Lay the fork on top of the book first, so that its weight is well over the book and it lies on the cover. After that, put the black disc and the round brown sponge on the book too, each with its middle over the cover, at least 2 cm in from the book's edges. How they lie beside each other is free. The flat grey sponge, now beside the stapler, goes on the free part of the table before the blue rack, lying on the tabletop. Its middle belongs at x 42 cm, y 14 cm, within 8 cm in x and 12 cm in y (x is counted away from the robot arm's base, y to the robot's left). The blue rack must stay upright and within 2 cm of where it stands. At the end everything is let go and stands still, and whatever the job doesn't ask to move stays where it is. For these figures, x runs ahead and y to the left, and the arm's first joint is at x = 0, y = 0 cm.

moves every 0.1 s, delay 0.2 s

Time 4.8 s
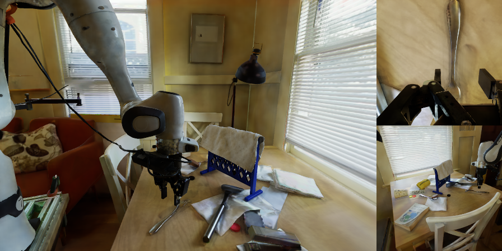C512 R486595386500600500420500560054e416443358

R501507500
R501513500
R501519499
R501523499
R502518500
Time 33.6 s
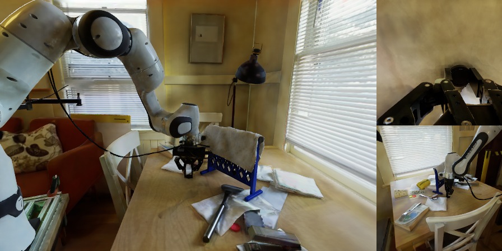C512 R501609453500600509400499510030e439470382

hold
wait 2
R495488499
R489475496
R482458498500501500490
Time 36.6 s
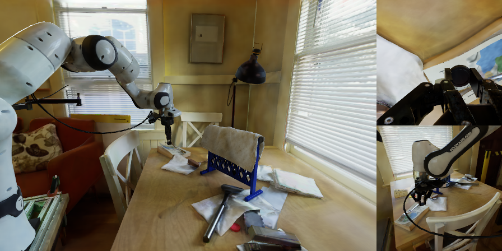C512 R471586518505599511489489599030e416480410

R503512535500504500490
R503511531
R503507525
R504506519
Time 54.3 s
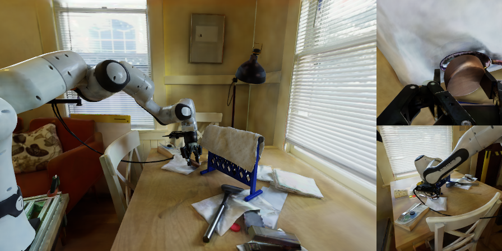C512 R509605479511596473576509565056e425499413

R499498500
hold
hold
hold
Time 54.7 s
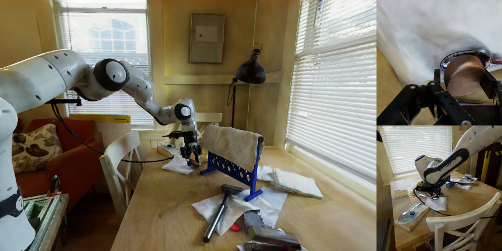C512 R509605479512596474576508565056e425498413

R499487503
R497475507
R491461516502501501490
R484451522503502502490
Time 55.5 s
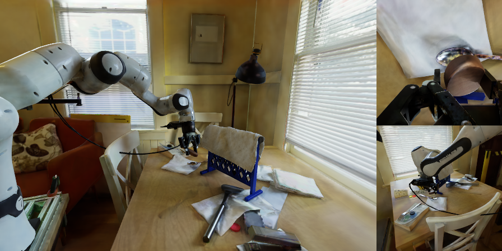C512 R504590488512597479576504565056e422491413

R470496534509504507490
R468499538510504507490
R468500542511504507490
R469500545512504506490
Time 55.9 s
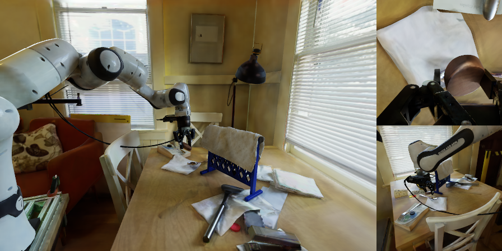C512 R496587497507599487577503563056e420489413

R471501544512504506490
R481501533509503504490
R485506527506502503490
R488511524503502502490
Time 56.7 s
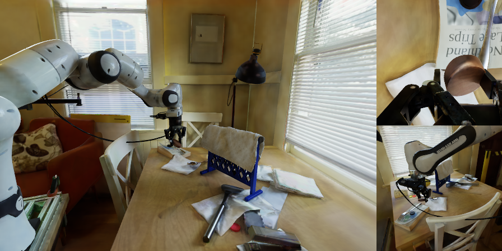C512 R482589512502600498579500561056e417491415

R500515514
R500514512
R500514511502502502490
R500514511502502502490
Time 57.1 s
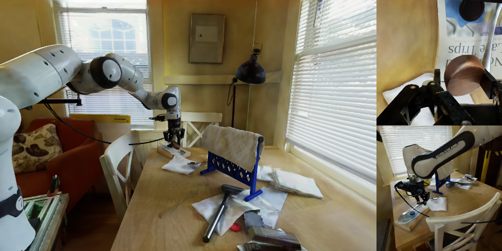C512 R481592514502600498579499561056e417494416

R500514511502501502490
R500512511502501502490
R501509511502501502490
R502507511502501502490
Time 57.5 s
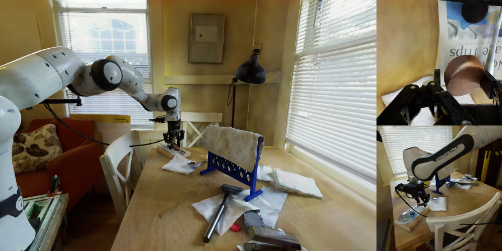C512 R481595514502600498579500561056e418496417

R502505511503501502490
R502505510502502502490
R501505509502502502490
R502503508
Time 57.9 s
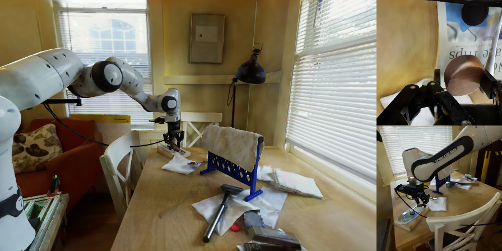C512 R481596515501600498579500561056e418498417

R502499508
R502495507
R501495506
R500495504
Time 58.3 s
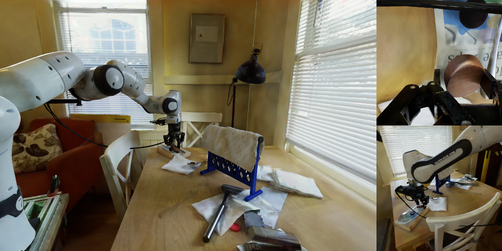C512 R481598516500600499580500560056e419500417

R499495502
R499495500
R499496499
R499498498
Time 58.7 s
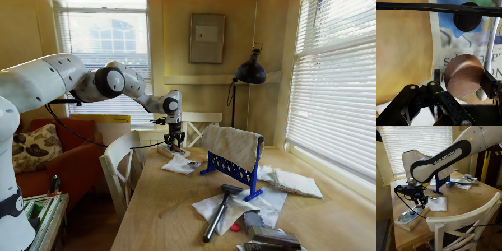C512 R481597517500600500580500560056e419502417

R499498498
R499499498
R499499498
R499499498
R499499498
R499499498
R499499498
R499499498
R499499498
R499499498
R500499498
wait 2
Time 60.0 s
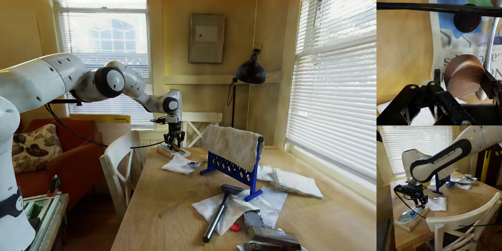C512 R481596517500600500580500560056e419501417

hold
hold
hold
hold
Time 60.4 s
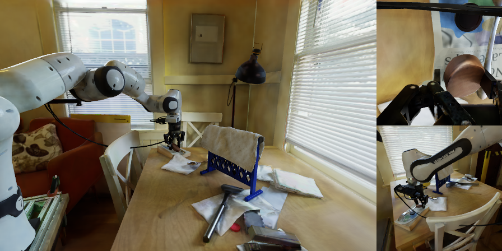C512 R481596517500600500580500560056e419501417

R501500500500499499515
R501500500500499499515
R501500500500499499515
R501500500500499499509
hold
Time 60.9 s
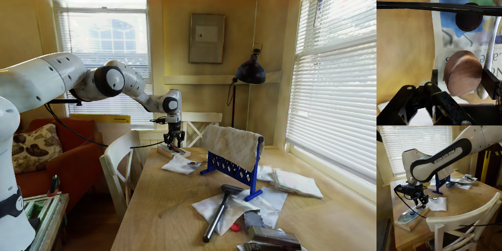C512 R481596517500600500580500560070e419501417

hold
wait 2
R501501501
R501501502
hold
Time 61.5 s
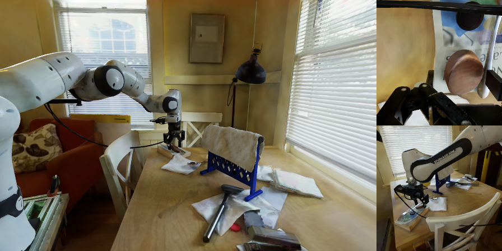C512 R481596516500600499580500560071e419500417

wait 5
R502488496
R503474492
R505468479500497501500
R505465467500495501500
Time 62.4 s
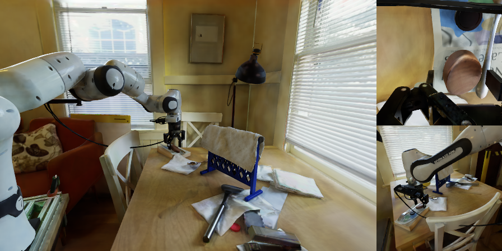C512 R482595517501600500580499561071e419498416

R503470462500494501500
R502479453500490502500
R500487448499486502500
R499493447499484502500
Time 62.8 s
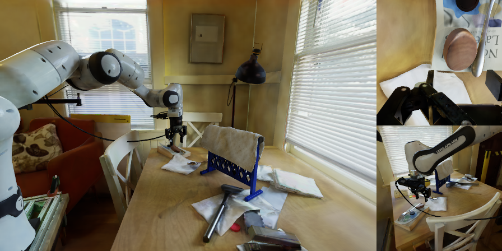C512 R485586509502600501575498566071e418487413

R499495446500482502500
R498494447500480502500
R496494455501482502500
R496492455501481502500
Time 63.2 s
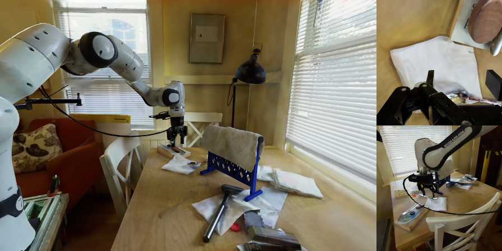C512 R487586495502600499563500578071e417475407

R497492454501480502500
R497492460501482501500
R499492458501482501500
R500491457501480501500
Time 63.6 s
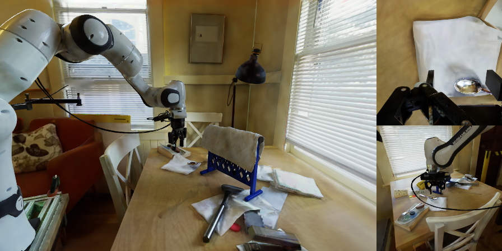C512 R488585482501600499546501589071e417467400

R500492462502483501500
R503492460502482501500
R505491458502480501500
R505492463501482501500
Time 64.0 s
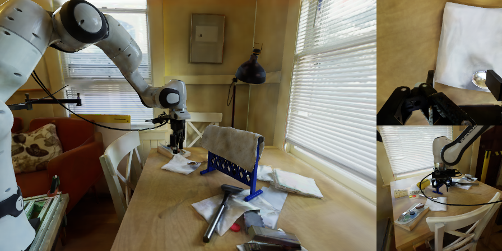C512 R489585470500600499529501596071e417460394

R508491462501482500500
R511491461502481500500
R510492467502483500500
R513492464502482500500
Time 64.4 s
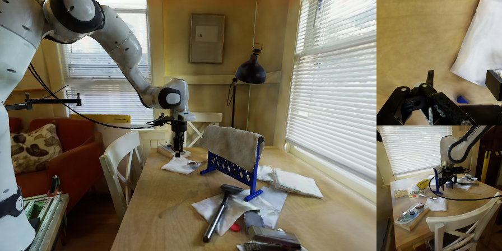C512 R491584457500600499509501600071e418456387

R515492463501480500500
R515492468501482500500
R518492467502482500500
R520493466502481500500
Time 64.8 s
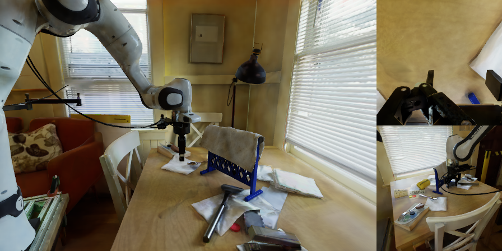C512 R494584445499600499490501599071e419453382

R519493471502483500500
R522493469501482499500
R525493468501480499500
R523493473502482499500
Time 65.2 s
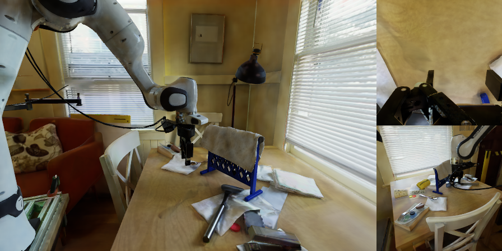C512 R499583434499600499472501596071e420451377

R526493471502482499500
R529494470502481499500
R526494474501483499500
R529494472501482499500
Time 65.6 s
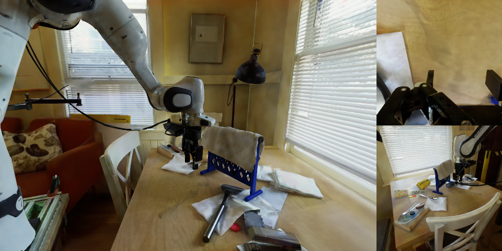C512 R505583424499600499453500588071e422451373

R531494471501480499500
R529494476501483500500
R532494474501482500500
R535494473501481500500
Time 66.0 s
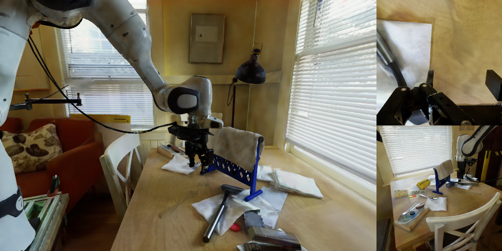C512 R511583413499600499437500578071e425451369

R533495477501483500500
R536496474501482500500
R538498472500480500500
R535499476500482501500
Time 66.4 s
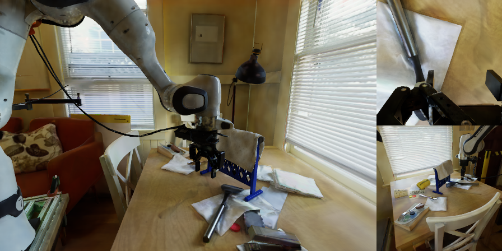C512 R518582404500600500424500565071e427451366

R537500474500482501500
R538501473500481502500
R536501477500483502500
R538501474500482502500
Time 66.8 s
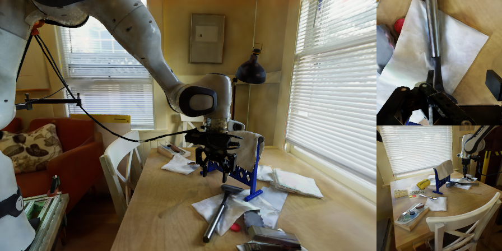C512 R525582394501600500412501548071e430452363

R540501473500481501500
R537501476500483501500
R539502474500484501500
R540504473500484502500
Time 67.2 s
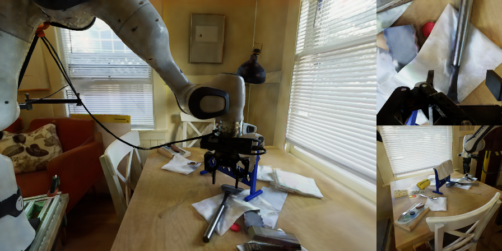C512 R533583385501600500405501531071e435455360

R543505470500484502500
R542511472501488502500
R539516476501492501500
R534518482501495501500
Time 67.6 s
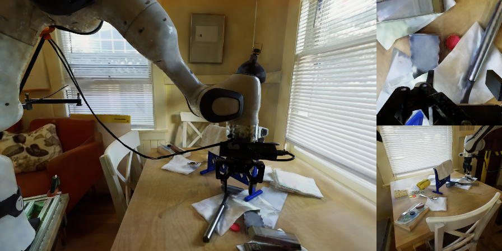C512 R541584375500600499401501515071e439459357

R529517488501497501500
R524516494
R519514498
R516512500
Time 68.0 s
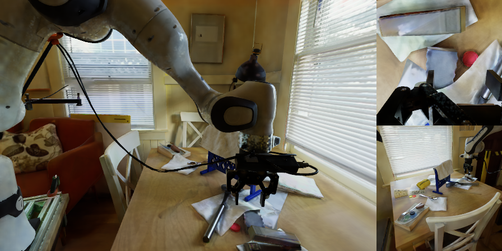C512 R546589369500600499401500511071e444464355

R515511501
R516510500
R516510500
R517510499
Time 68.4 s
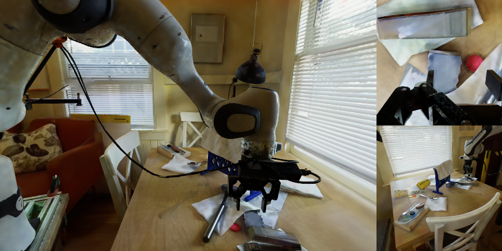C512 R546593369499600499401499510071e446466355

R517508499
R516506500
R516503500
R516501501
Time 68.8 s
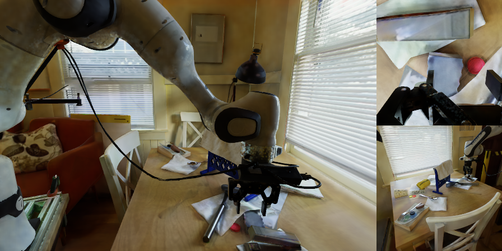C512 R546595369498600499401498510071e447467355

R516500501
R515500501
R513501500
R509502499
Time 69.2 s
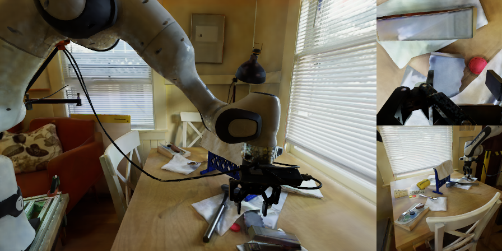C512 R548595369499600499401499510071e448468355

R505502500
hold
hold
R498498501
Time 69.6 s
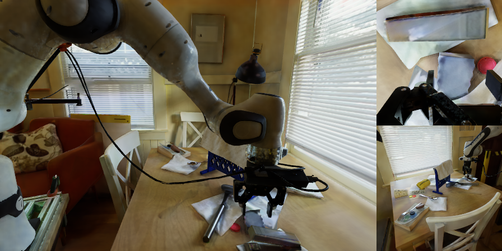C512 R551596369500600500401500511071e450470354

R498498500
R497498499
R497498499
R497498499
R497498499
R497498499
R497498499
R497498499
R498498499
R498498499
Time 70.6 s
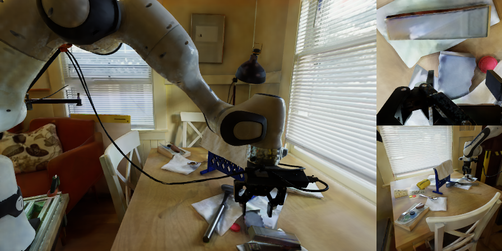C512 R551596369500600500401500510071e450470354

R498498500
R499499500
hold
hold
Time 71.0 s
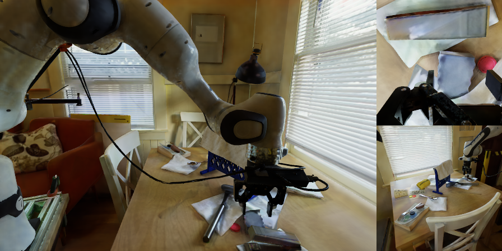C512 R551595369500600500401500510071e450470354

hold
R499507499500504500500
R500512498500507500500
R501518498500511500500
R504521499500513500500
R506519500500510499500
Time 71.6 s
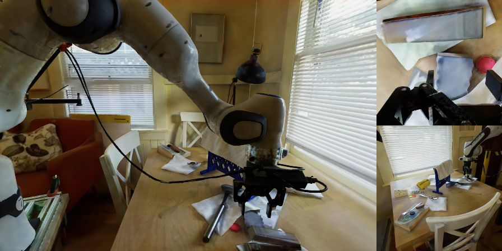C512 R550597368499600500401499516071e450470354

R508520502501507499500
R510519504501505498500
R511518504501503497500
R512516504502503497500
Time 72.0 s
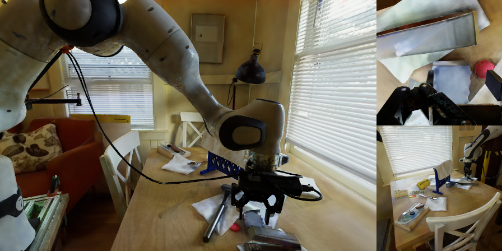C512 R548600367497600499403497524071e451472354

R513516504502502497500
R513516504502502497500
R513517504502501497500
R513515505502501497500
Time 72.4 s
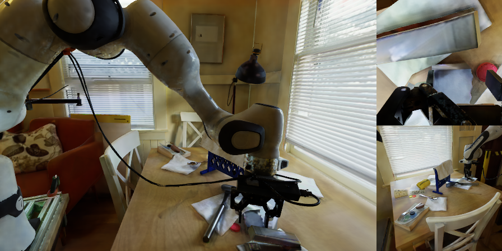C512 R548603367497600498403497525071e451473355

R513512505502501497500
R513510505502501497500
R513508505502501497500
R513508505502501498500
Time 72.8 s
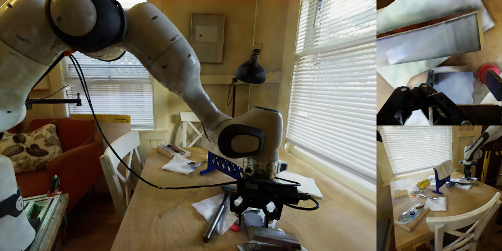C512 R548605367497600499403498525071e452474355

R513508505502501498500
R511508504
R508507503
R504507502
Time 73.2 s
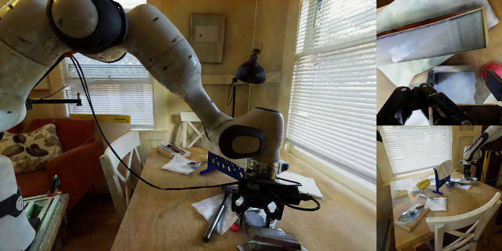C512 R550605368499600500403499526071e453475355

R500505501
hold
R500496499
R500494499
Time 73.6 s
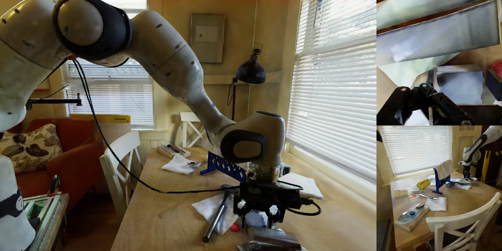C512 R551608369499600500404499526071e454477355

R499494499
R498495499
R497496499
R496496499
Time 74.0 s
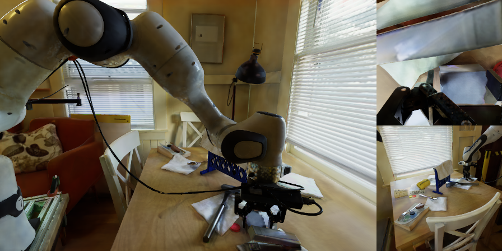C512 R552608369499600500403499526071e454477355

R496497499
R496498499
R495499499
R495500499
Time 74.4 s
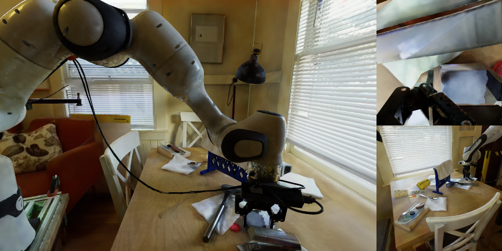C512 R552607369500600500403500526071e454477355

R495500499
R496500499
R498499500
R499499500
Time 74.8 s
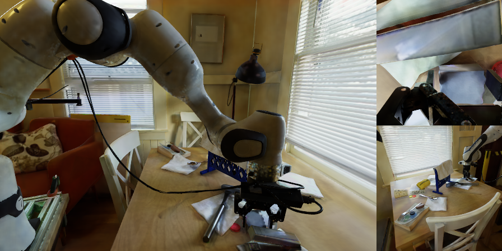C512 R551607368499600500403499526071e454477355

hold
hold
hold
hold
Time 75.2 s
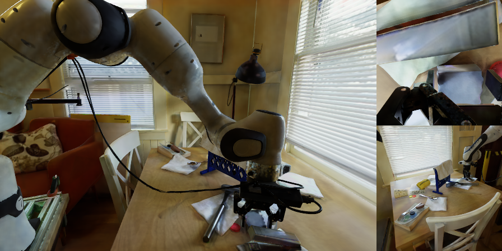C512 R551607368499600500403499526071e453476355

R500501500500500500460
R500501500500500500460
R500501500500500500460
R501501500500500500460
R501501500500500499460
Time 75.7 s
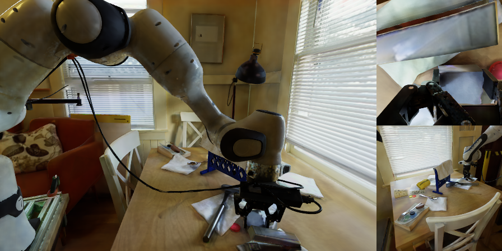C512 R551607368499600500403499526049e453476355

R501501500500500499460
R501500500500500499460
hold
hold
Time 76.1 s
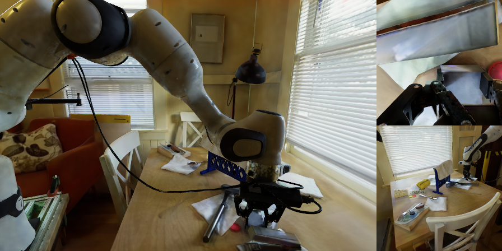C512 R551607368499600500403499526049e453476356

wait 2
R503496499497503500490
R505492499493506501490
R509491497492513502490
R513490497491519503490
R518493497493522503490
R522497496495524502490
R524503496496524502490
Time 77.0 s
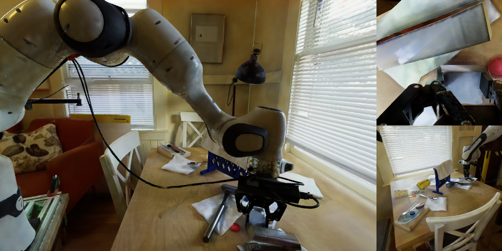C512 R552603368497600496408499540049e453477357

R524506497497525502490
R519494500498518501490
R515480503498511501490
R509460505498506501490
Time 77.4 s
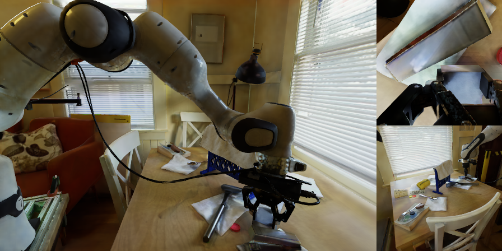C512 R557602365495600495419499559049e454479358

R504445506498504502490
R490445510499502502490
R477451513499500501490
R463471517499498501490
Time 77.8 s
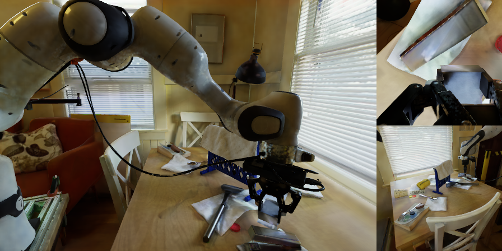C512 R559590366495600495421499561049e452476358

R451489519499497502490
R448500519499496501490
R449505519499495500490
R450505519499494499490
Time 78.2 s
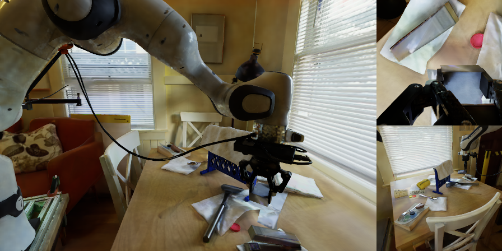C512 R549583372494600496419498558049e446467359

R450503519499494498490
R463500513499495498490
R463498513500495498490
R463498514500495498490
